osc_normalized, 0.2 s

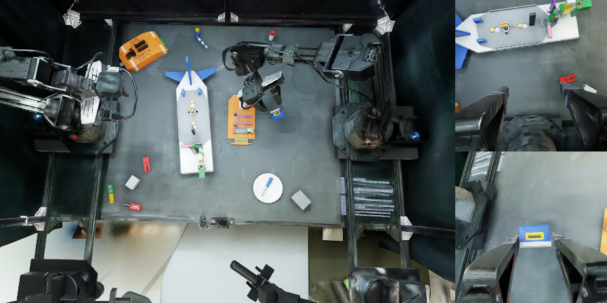R 49 -160 104, -62 -56 -55, -22 80 -56, 36. L -4 267 256, -1 -48 -88, -100 0 1, 60. Camera -248 -16 963, 18 0 -98, 3 -100 0

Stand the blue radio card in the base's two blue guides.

[0.020, 0.089, 0.007, -0.147, -0.337, -0.150, 1.00, 0.000, 0.000, 0.000, 0.000, 0.000, 0.000, -0.88]
